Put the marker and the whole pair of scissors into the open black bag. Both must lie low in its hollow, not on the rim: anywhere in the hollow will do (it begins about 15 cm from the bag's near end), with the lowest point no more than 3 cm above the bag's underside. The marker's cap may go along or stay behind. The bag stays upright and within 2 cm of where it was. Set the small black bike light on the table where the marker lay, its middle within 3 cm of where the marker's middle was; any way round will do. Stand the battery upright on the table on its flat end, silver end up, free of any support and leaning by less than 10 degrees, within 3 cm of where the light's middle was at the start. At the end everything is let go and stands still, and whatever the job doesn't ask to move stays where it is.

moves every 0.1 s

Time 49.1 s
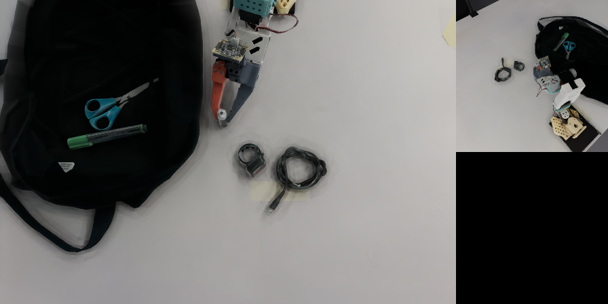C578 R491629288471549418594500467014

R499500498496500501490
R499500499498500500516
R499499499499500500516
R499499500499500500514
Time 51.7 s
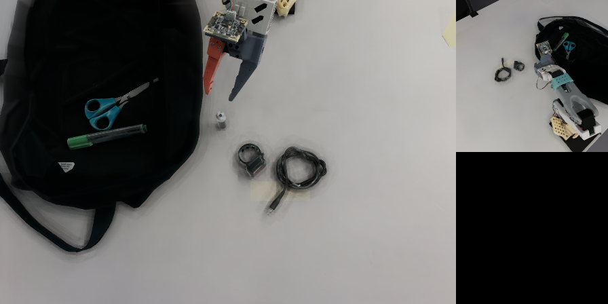C578 R492614292475566429594499466028

R503501502
R503501502
R503501501
R502501501
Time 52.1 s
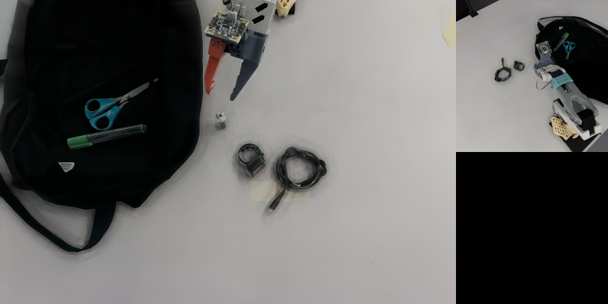C578 R493614292476567430594499467028

hold
hold
hold
hold
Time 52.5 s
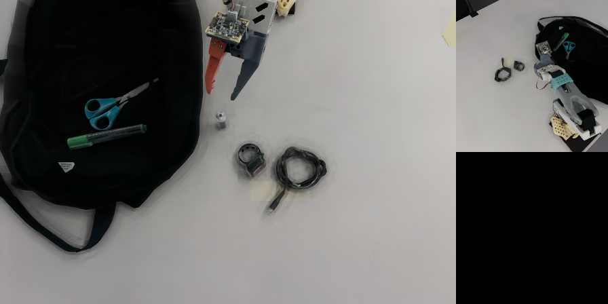C578 R493614292476567430594499467028

hold
hold
hold
hold
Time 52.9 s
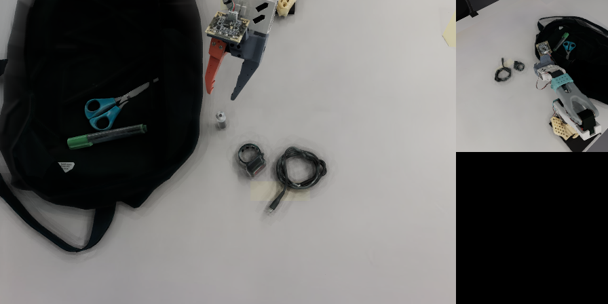C578 R493614292476567430594500467028

hold
hold
hold
hold
